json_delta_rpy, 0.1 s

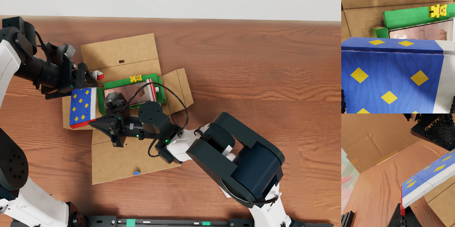R 264 213 148, 10 99 -7, 91 -12 -39, 3. L 367 261 159, 17 -43 -88, 5 -89 45, 92. Camera 43 1 750, 39 1 -92, 2 -100 -1

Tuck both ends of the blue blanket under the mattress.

{"right": {"position": {"x": 0.9, "y": -0.1, "z": -0.8}, "rotation": {"roll": 0.1, "pitch": -2.6, "yaw": 1.3}, "grip": 0.00}, "left": {"grip": 0.75}}
